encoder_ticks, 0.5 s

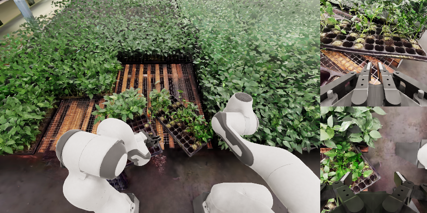R joints -1 -40 1 -153 0 114 45, 334 -305 299, 0 -1 -100, -100 1 0, 85. L joints -35 2 14 -159 -139 134 114, 397 63 111, 51 -70 -49, -77 -63 11, 14. Camera -93 62 1107, 62 -1 -79, -1 -100 1
2036,1592,2054,303,2048,3340,2556,85,1652,2071,2204,234,471,3576,3341,14

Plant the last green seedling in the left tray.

2036,1592,2054,303,2048,3340,2556,85,1616,2184,2168,379,386,3617,3323,14
